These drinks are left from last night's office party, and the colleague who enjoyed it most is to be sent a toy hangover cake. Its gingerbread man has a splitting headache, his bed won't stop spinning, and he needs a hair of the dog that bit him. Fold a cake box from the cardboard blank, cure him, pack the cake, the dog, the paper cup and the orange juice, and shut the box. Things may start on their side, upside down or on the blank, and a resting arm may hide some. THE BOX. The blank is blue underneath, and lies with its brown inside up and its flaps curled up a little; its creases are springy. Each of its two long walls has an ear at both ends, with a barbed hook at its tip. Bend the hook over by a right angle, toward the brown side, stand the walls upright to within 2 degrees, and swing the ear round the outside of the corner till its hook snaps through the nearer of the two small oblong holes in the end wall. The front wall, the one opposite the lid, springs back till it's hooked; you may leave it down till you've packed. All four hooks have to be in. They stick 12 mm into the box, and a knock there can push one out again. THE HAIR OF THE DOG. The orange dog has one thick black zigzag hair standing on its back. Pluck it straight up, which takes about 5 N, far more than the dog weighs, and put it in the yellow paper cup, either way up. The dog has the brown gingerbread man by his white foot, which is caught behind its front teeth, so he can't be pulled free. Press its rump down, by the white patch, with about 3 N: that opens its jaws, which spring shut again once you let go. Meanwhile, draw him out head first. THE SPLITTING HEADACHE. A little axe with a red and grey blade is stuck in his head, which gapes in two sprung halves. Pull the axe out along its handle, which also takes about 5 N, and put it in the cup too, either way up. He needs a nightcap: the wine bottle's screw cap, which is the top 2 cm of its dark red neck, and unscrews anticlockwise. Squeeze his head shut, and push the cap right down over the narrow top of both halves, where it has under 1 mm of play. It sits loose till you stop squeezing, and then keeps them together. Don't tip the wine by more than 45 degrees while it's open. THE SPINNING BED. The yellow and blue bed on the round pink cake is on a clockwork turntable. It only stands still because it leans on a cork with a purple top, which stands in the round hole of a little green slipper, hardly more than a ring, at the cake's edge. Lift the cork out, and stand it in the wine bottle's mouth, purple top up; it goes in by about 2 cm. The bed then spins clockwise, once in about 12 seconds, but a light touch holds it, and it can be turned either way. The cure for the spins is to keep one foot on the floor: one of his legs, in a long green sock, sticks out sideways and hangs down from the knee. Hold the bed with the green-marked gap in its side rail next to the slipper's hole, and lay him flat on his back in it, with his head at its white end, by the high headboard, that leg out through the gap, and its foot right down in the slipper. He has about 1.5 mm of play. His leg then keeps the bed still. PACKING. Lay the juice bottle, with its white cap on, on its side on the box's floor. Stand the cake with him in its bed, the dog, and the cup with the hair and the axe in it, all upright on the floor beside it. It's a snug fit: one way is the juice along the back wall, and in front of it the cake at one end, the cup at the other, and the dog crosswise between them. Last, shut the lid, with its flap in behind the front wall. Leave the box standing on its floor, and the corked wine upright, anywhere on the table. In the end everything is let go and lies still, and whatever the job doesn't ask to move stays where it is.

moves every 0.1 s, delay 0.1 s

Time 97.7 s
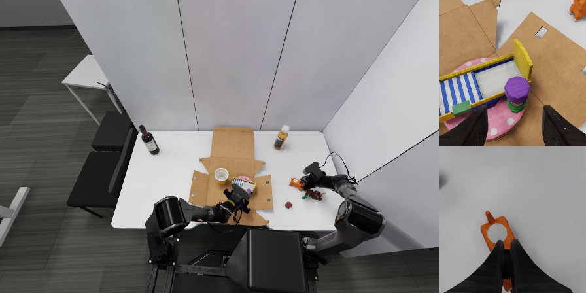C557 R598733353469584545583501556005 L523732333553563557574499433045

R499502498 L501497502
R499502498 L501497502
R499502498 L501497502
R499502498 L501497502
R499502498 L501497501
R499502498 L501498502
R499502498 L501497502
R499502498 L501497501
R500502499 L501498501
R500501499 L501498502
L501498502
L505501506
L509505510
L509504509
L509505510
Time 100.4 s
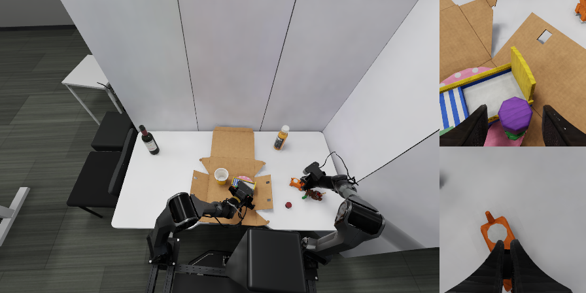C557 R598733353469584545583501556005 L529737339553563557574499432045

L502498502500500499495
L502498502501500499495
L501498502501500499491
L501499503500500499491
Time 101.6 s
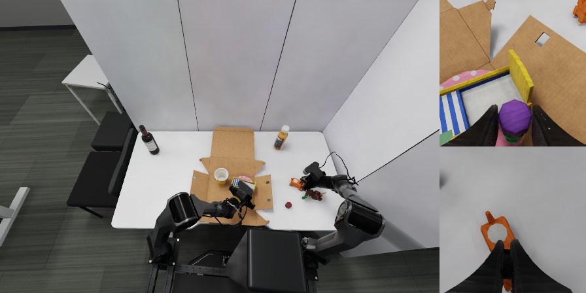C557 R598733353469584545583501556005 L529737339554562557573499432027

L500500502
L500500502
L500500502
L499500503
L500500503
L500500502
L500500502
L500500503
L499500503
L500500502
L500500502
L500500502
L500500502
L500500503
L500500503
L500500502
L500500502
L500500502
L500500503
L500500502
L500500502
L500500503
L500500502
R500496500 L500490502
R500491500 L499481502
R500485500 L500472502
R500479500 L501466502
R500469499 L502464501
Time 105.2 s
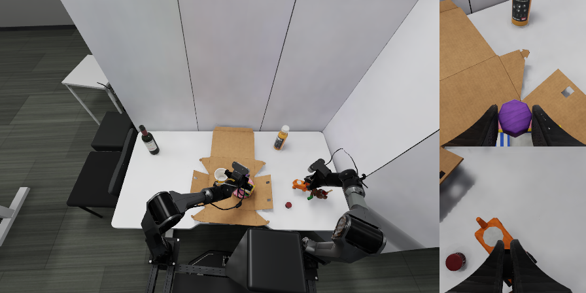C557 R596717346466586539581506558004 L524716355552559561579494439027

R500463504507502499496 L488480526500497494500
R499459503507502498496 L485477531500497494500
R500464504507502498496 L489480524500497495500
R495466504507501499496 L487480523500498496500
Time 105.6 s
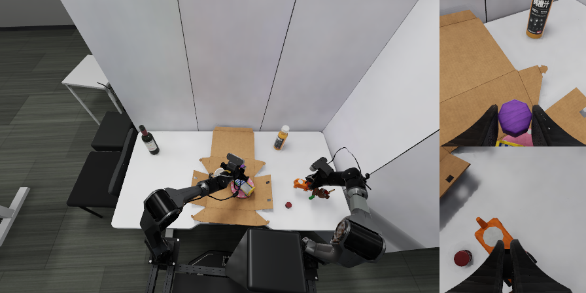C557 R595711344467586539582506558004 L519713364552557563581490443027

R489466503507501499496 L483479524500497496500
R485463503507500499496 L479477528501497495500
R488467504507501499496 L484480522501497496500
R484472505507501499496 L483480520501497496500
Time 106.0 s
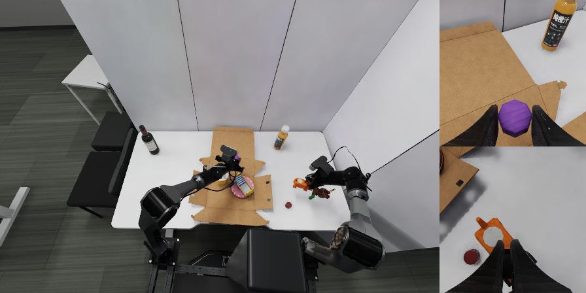C557 R592707343467586539582505558004 L513709373550556566584487447027

R478475504507501499496 L479480521501497497500
R473476504507500500496 L474478524501497496500
R480479504507501500496 L480481519501498497500
R479482505507501500496 L480481517501498498500
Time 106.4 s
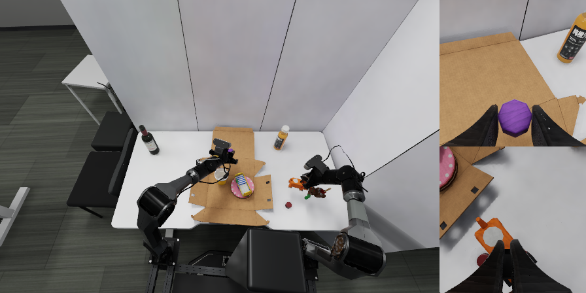C557 R585704342466586538580506559004 L505705381548555569587485452027

R476484506507502500496 L476481518501497499500
R471484506507501500496 L471479520501496499500
R479483506507502500496 L478481515501497499500
R479483506508502500496 L477482514500497499500
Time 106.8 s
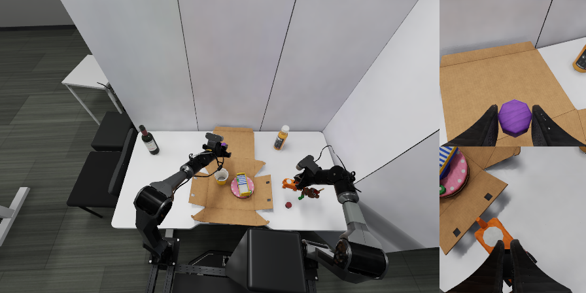C557 R577704342466587537580506560004 L496702388545554571589485456027

R476483506508502501496 L473482514500496499500
R471483506508501501496 L467481516499495499500
R478482506508502502496 L474483513500496499500
R478482506508502502496 L473483512500495500500
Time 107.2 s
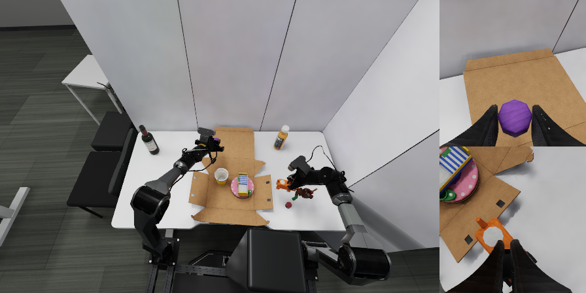C557 R571704341467587536580505560004 L489700393541555573590485460027

R475482506508502502496 L470483511500495500500
R470482506508501502496 L464482513500494500500
R477482507508502503496 L472484509501495500500
R477482507507502503496 L471484508501495500500
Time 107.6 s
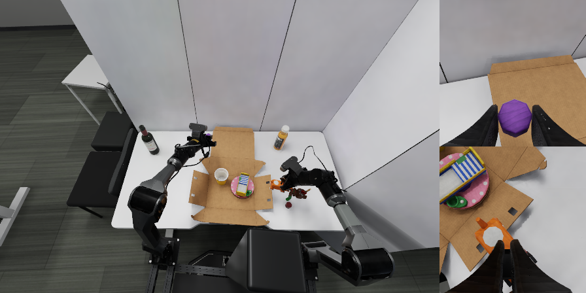C557 R562704341468587536579504561004 L477697398535556575593485468027

R474482506507501503496 L468484508500495501500
R469482506507501503496 L462482509500494501500
R476482508507501503496 L471484506500495500500
R475481509508502504496 L470485504500495501500
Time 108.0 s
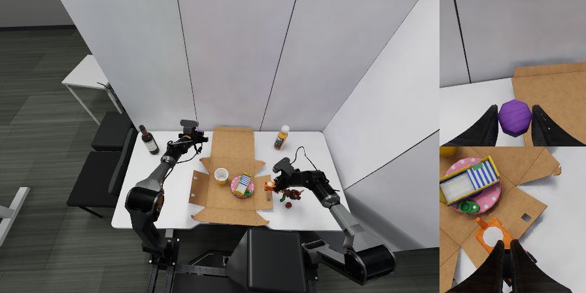C557 R555705339468588535579504561004 L466694402529557577596487474027

R471479510508501504496 L466485504500494501500
R466478510508501505496 L461483504500493501500
R473478510508501505496 L470484504500494501500
R473478509508501505496 L470485502500494501500
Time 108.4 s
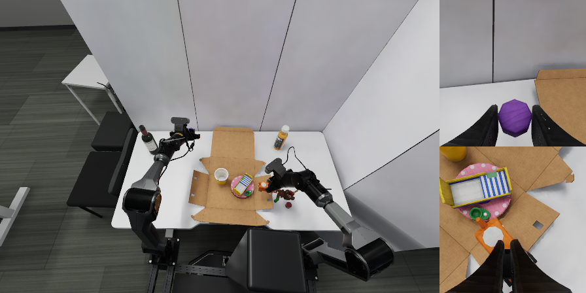C557 R548705339469588535579503562004 L455692404522558578598488481027

R470478508508501505496 L466485501500493501500
R465478508507500506496 L460484500499492501500
R472478509507501506496 L469485500500494501500
R471478509507501507496 L469485498500494501500
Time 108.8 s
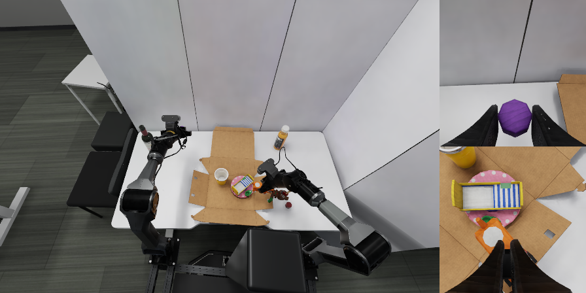C557 R540705339470588536579502562004 L444690405515560579599489490027

R468478508507501506496 L466485497500493502500
R463478507507500507496 L461484496499492502500
R471477508507500507496 L469485497500493501500
R470477507507500507496 L469485495500493501500
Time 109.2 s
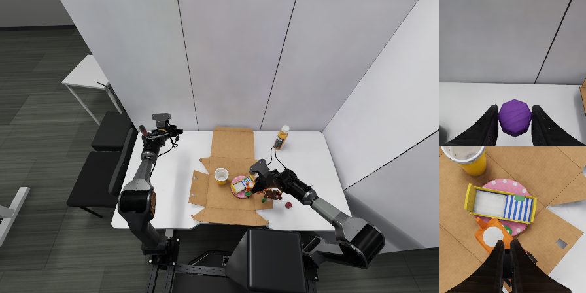C557 R533706339470588536578501562004 L432688405507562579600492498027

R467477506506500507496 L466485493500492501500
R462477506506500507496 L460483492499491502500
R470477506506501507496 L469485494500493502500
R470477505506500507496 L470485492500493502500
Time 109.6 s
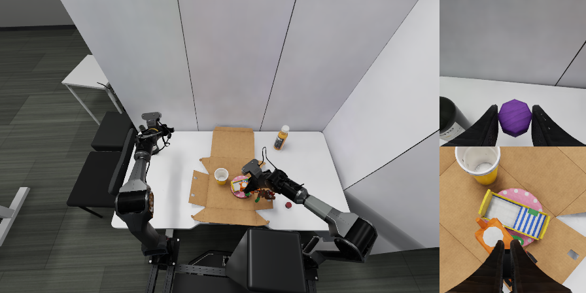C557 R525706339470588536578500563004 L421686404499563578600494507027

R467477505505500507496 L467485490499492502500
R462477504505500508496 L460484488499490502500
R470478504504500507496 L469485490500492502500
R471478503504500507496 L470485489500492502500
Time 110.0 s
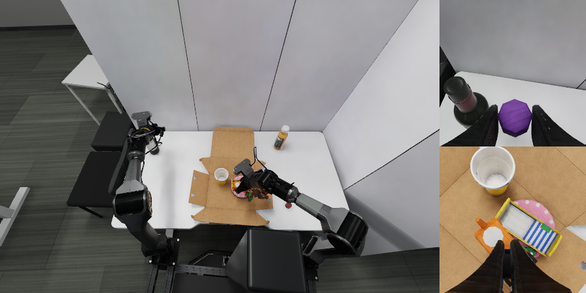C557 R517706339470588537578500563004 L409684402490564576599496516027

R468478503504500507496 L467484487500492502500
R463477502504499507496 L461483485499490502500
R471477502504500507496 L471485488500492501500
R466478501504500507496 L485488492500496501500
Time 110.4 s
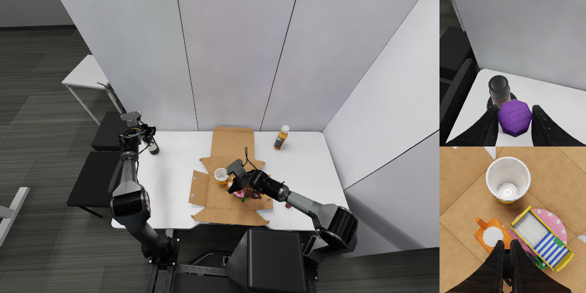C557 R509706339469588537577500564004 L398682399481565574597499526027

R459480501504500507496 L496490496
R465480501504499507496 L500491498
R466486502503499507496 L500491498
R467493503503499507496 L500491498
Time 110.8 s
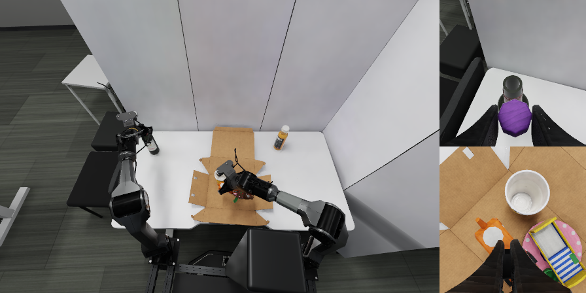C557 R500707339469588537577499564004 L396682398479565573596499528027

R469502505503500507496 L500491498
R472507506504500508496 L500491498
R477508508504500509496 L500491498
R481510508504500509496 L500491498
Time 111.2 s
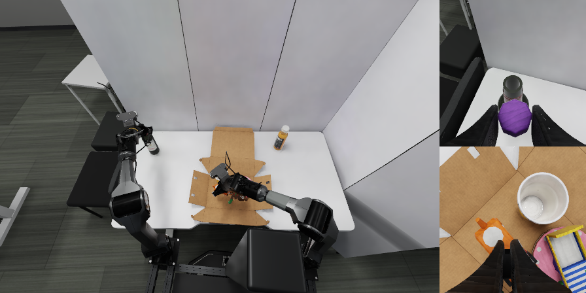C557 R494715340470588537577499564004 L396682398479565573596499528027

R484510507503500508496 L500492499
R485507507503500508496 L500495499
R486502507503500508496
R487493506503500508496
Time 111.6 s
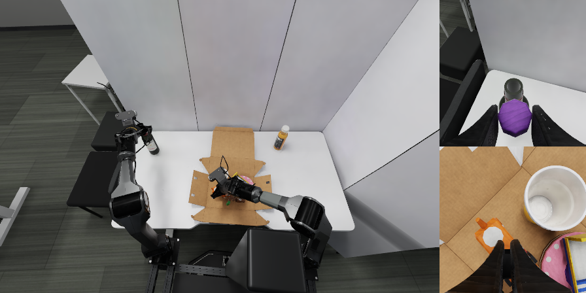C557 R492725341470588537577499564004 L396680398479565573596499528027

R487490506503500507496
R488490505503500507496
R488490505503500507496
R488490505503500507496
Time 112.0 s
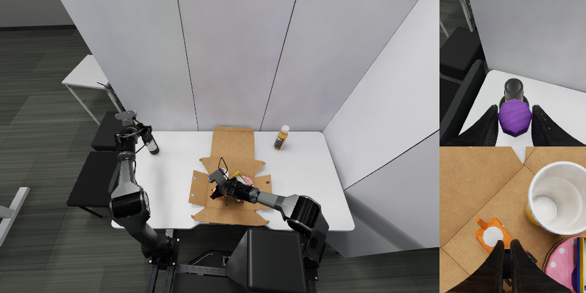C557 R491729341470588538577499564004 L396679398479565573596499528027

R488489506503500507496
R488490506503500507496
R489490505503500507496
R489487504503500507496
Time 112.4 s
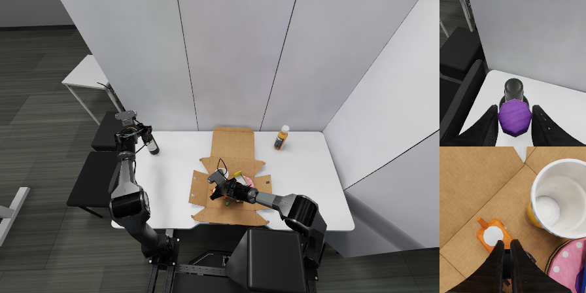C557 R491731342469587538576498564004 L396679398479565573596500528027

R489485504502500507496
R490485504502500507496
R490485503502500507496
R490485503502500507496
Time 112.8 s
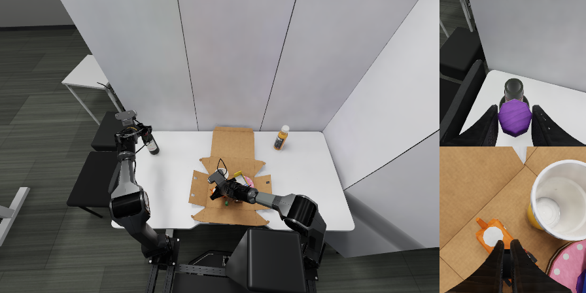C557 R491732342469587539576498565004 L396679398479565573596500528027

R490485503502500506496
R490484503502500506496
R491484503501500506496
R491484503501500506496
R491484503502500506496
